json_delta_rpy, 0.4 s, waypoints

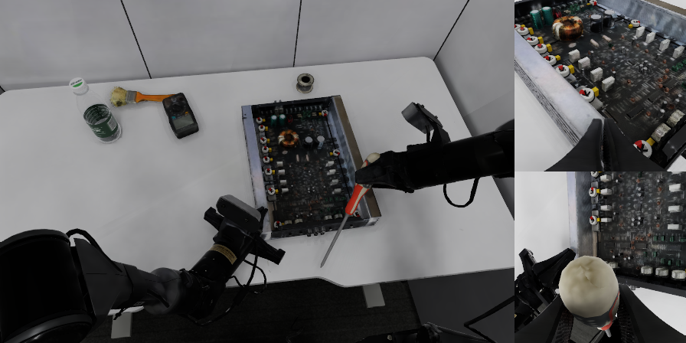R 273 -246 185, 23 66 -72, 4 -74 -67, 28. L 272 -61 63, 72 -53 -45, -60 -80 0, 0. Camera 16 -33 700, 48 -4 -87, -9 -100 0

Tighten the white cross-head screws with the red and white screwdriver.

{"right": {"position": {"x": 3.6, "y": 57.0, "z": 50.4}, "rotation": {"roll": -5.9, "pitch": -20.6, "yaw": 23.6}, "grip": 0.00}, "left": {"position": {"x": -9.8, "y": 10.8, "z": -26.0}, "rotation": {"roll": 3.9, "pitch": 3.7, "yaw": -0.4}}}
